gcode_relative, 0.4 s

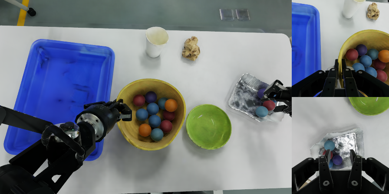R 332 -240 122, 14 5 -99, 62 77 13, 48. L 321 229 142, 54 -31 -78, -17 -95 26, 9. Camera 158 198 714, 30 -8 -95, -1 -100 8

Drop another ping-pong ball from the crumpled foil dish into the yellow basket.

T1 G91 G1 X8.2 Y-52.8 Z-33.7 A-7.5 B-4.9 C9.3 S46.9
T2 G91 G1 X0.0 Y0.0 Z0.0 A0.0 B0.0 C0.0 S0.0
